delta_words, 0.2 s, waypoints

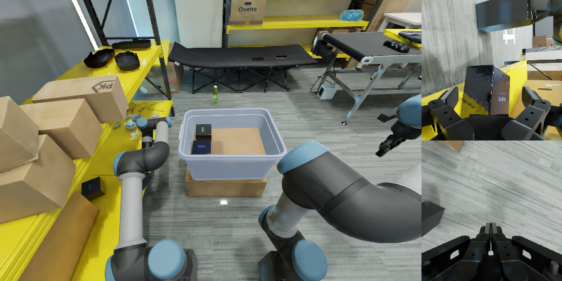R 675 537 441, 0 100 0, 91 0 41, 1. L -450 940 686, 10 40 -91, -8 -91 -41, 85. Camera 1240, -1 72 69, 100 2 0

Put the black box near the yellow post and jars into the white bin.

R right 0 close 1 L right 15 down 28 near 16 tipnear 6 cw 2 tipleft 6 open 1
